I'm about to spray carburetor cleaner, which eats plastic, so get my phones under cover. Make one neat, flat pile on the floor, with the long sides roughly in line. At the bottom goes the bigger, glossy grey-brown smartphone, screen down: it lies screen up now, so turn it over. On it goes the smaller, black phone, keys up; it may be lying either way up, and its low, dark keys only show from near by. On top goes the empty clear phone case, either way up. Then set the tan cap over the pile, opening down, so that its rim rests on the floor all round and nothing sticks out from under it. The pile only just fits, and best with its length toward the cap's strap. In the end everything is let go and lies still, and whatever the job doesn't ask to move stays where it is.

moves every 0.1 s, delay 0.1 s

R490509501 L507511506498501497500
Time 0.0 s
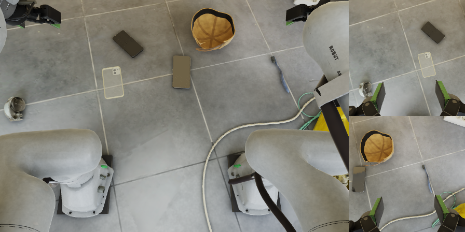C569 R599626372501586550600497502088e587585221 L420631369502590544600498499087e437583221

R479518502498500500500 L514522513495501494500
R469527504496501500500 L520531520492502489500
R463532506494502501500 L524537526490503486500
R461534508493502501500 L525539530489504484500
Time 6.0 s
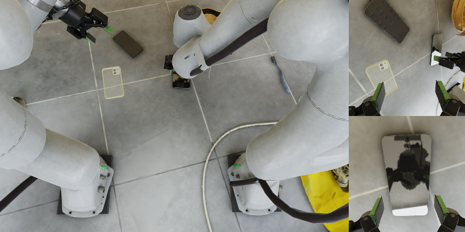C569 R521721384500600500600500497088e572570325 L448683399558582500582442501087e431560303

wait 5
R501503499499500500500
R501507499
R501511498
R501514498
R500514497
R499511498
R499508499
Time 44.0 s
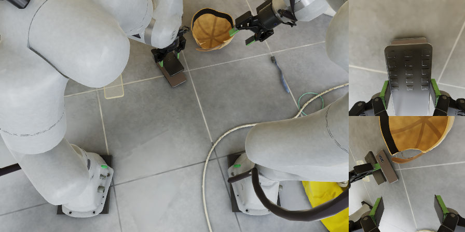C569 R571682400443582499582557501087e590560304 L507712394502600499586499551069e464571315

L504508494
L504508495
L504508495
L503506496
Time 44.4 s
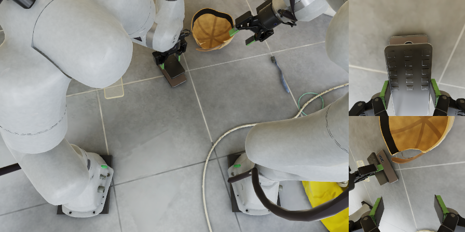C569 R571682400443582499582557501087e590560304 L508714393502600499586499551069e465572316

L502504497
L501501498
hold
hold
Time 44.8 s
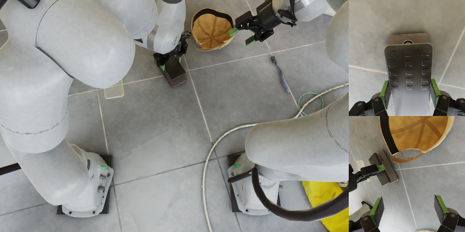C569 R571682400443582499582557501087e590560304 L509716392502600499586499551069e466572316

hold
L497500500
L496500501
L496500501
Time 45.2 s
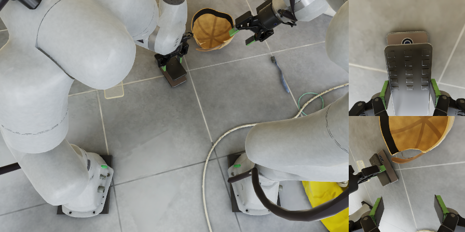C569 R571682400443582499582557501087e590560304 L510716391501600499586500552069e467572316

L497499501
hold
hold
hold
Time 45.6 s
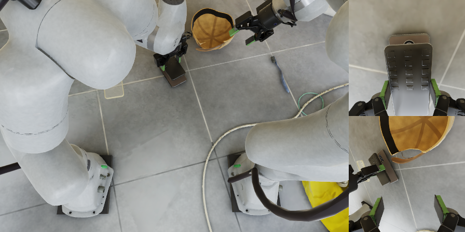C569 R571682400443582499582557501087e590560304 L509716392500600500586500551069e467572316

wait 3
L500506500
L500512500
L500513501
L501516501
L502516501
L503516501
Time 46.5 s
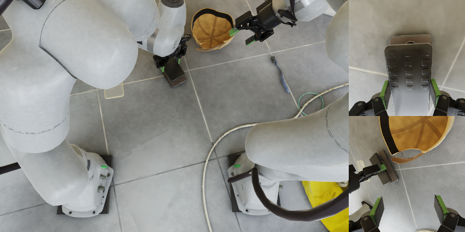C569 R571682400443582499582557501087e590560304 L508718392499600500586500551069e468573316

L504516501500500499490
L505514501
L505513501
L505511501
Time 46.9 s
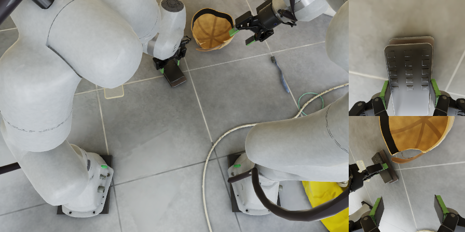C569 R571682400443582499582557501087e590560304 L507722392499600501586501551069e469575318

L505510501
L506509501
L506508501
L506507501
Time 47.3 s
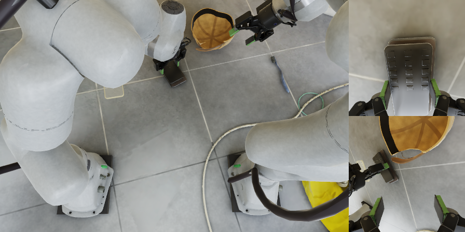C569 R571682400443582499582557501087e590560304 L507723392498600502586501551069e470575318

L506506501
L506506502
L505505502
L504504503
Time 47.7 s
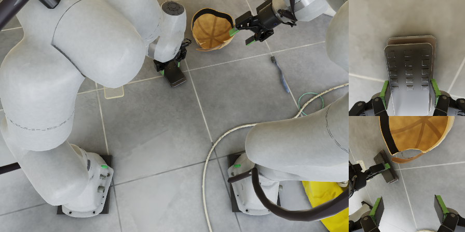C569 R571682400443582499582557501087e590560304 L508724391499600501586500551069e470576319

L502502503
L501501503
hold
hold
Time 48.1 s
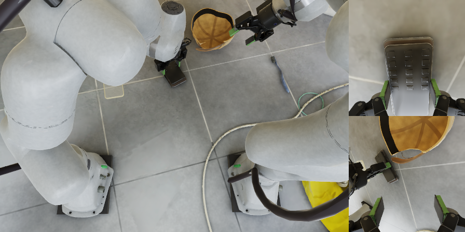C569 R571682400443582499582557501087e590560304 L509724392500600501586499552069e470577320

hold
L499500498
L499500498
L499500498
L499500498
L499500498
L499500498
L499500498500500501518
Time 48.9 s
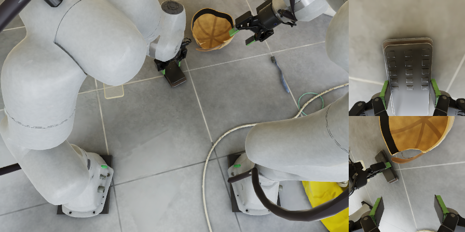C569 R571682400443582499582557501087e590560304 L509724393500600501586499551069e470577320

L499500498500500501518
L499500498500500501518
L499500498500500501513
hold
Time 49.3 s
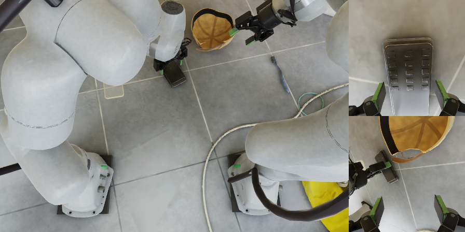C569 R571682400443582499582557501087e590560304 L509725393500600501586499551087e470577320

hold
hold
hold
hold
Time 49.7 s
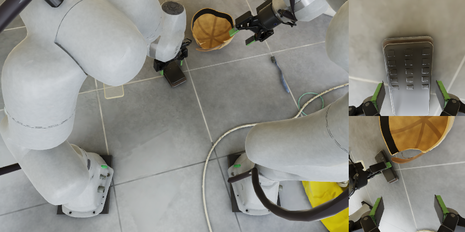C569 R571682400443582499582557501087e590560304 L509725392500600500586500551087e471577320

L498499501
L498499501
L498499501
L500496501
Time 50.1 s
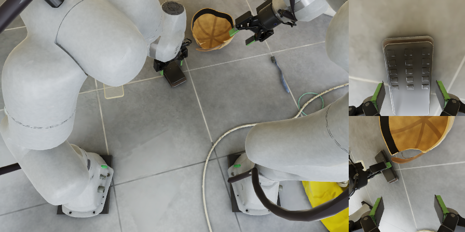C569 R571682400443582499582557501087e590560304 L509725392500600501586500551087e471577320

L501494501
L501490501
L501486501
L502480502
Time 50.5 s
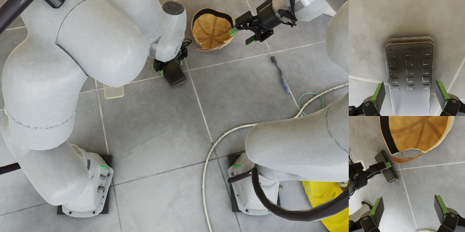C569 R571682400443582499582557501087e590560304 L509724392499600501586500552087e471576319

L502475502
L497466501
L492459499
L479458494500503499500
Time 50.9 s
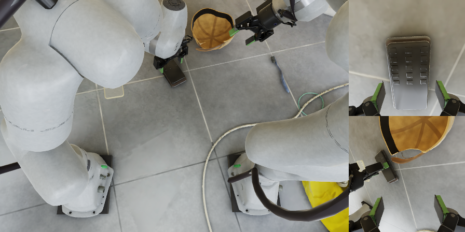C569 R571682400443582499582557501087e590560304 L509720393499600501586501552087e469574317

L468461489500504499500
L461465485500506499500
L456472482500508499460
L453476482500509498460
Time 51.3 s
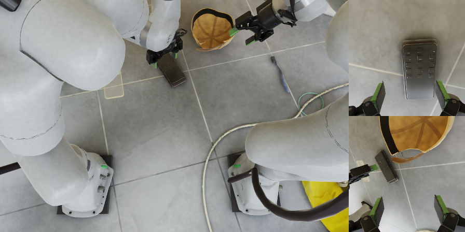C569 R571682400443582499582557501087e590560304 L501711392498600501587501550087e462569312

L451479482499510498460
L450482483500510498460
L450484484500510498473
L451486484501509498485
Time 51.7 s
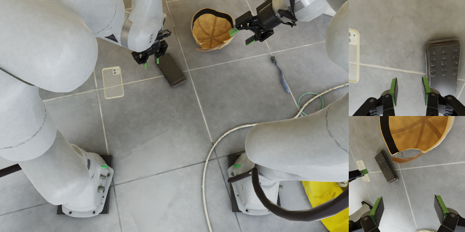C569 R571682400443582499582557501087e590560304 L487707387498600499590502544038e453564308

L452488485502509498500
L453490486502509498500
L453491487503510497500
L453494488503510497500
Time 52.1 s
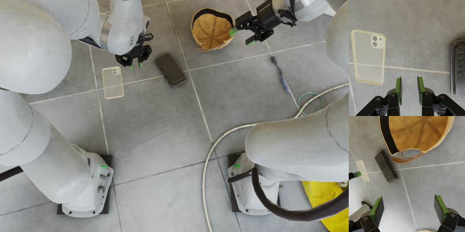C569 R571682400443582499582557501087e590560304 L472706382498600497593503537030e445561304

L453496489503510497500
L454497489503509497500
L455500489503510497500
L456503490503510498500
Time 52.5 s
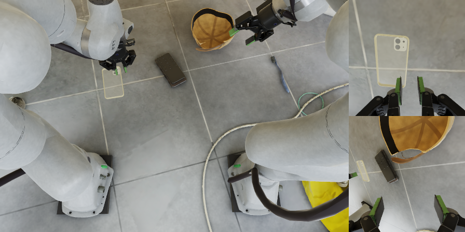C569 R571682400443582499582557501087e590560304 L458708378498600497595503530030e439559301

L460504491503510498500
L470502494504508498500
L478504497504506498500
L484506499504505498500
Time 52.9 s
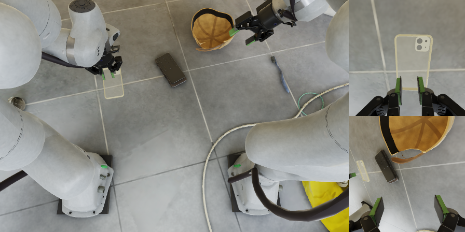C569 R571682400443582499582557501087e590560304 L445712374499600497597502524030e436559300

L486507500504504498500
L487509502503504498500
L488509503503503498500
L489510504502502499500
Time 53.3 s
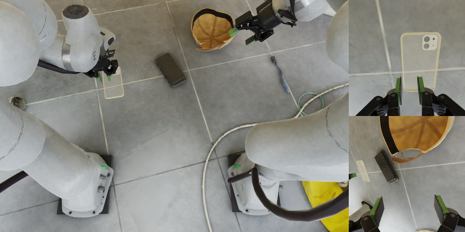C569 R571682400443582499582557501087e590560304 L443713372500600498598501521030e435559301

L489510505
L490510505
L489510506
L490509506503502500500
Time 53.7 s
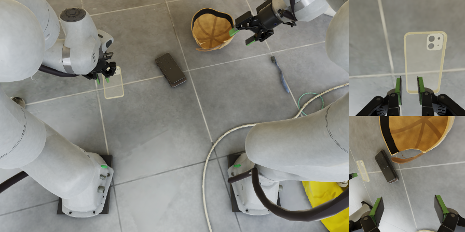C569 R571682400443582499582557501087e590560304 L441716372500600497598500520030e436560302

L491507506503502500500
L494505506
L495503506
L496502506
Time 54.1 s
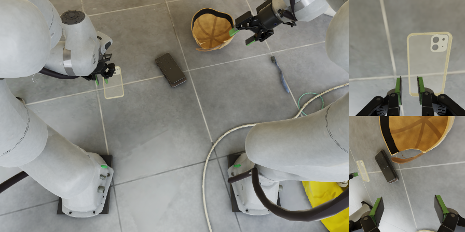C569 R571682400443582499582557501087e590560304 L439717372499600498598501520030e437560304

L496501506
L496501506
L497501505
L499501503
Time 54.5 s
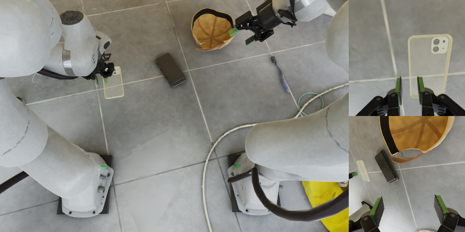C569 R571682400443582499582557501087e590560304 L438717373500600499598500519030e438560305

hold
hold
hold
hold
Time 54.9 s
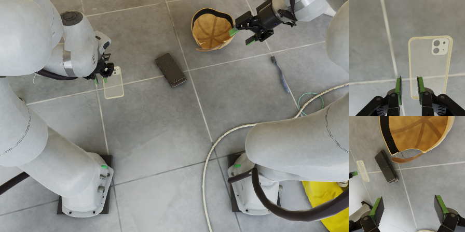C569 R571682400443582499582557501087e590560304 L438718373500600500598500519030e438561305

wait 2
L500505500
L499510500
L499510500
L498512500
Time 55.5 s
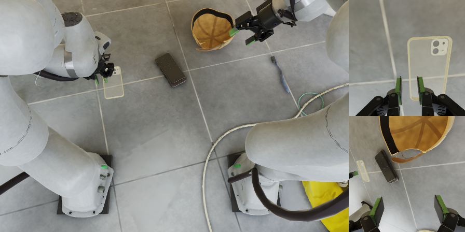C569 R571682400443582499582557501087e590560304 L439719373501600500598499519030e439561306

L499511501
L499511502
L499507503
L499506503
